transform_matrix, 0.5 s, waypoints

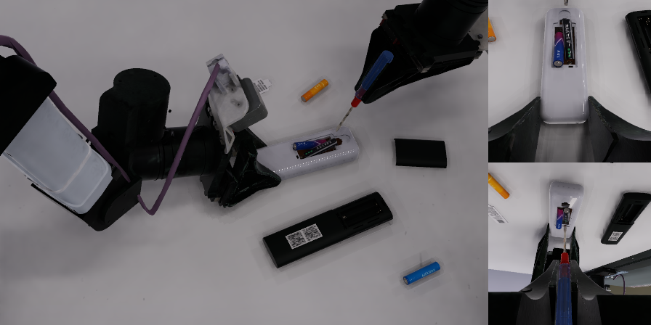R 338 -148 117, -6 29 -95, -92 -38 -6, 13. L 305 -27 18, 27 -92 -29, -96 -28 1, 46. Camera -124 7 696, 53 -1 -85, -2 -100 0
right matrix: 0.382 -0.922 -0.059 0.338 -0.877 -0.382 0.291 -0.148 -0.291 -0.059 -0.955 0.117; gripper: 0.013
left matrix: 0.090 -0.960 0.267 0.305 -0.271 -0.281 -0.920 -0.027 0.958 0.011 -0.286 0.018; gripper: 0.046

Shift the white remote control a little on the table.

right matrix: 0.386 -0.920 -0.074 0.337 -0.872 -0.390 0.297 -0.145 -0.302 -0.050 -0.952 0.114; gripper: 0.000
left matrix: 0.099 -0.955 0.281 0.307 -0.277 -0.297 -0.914 -0.024 0.956 0.013 -0.294 0.017; gripper: 0.041
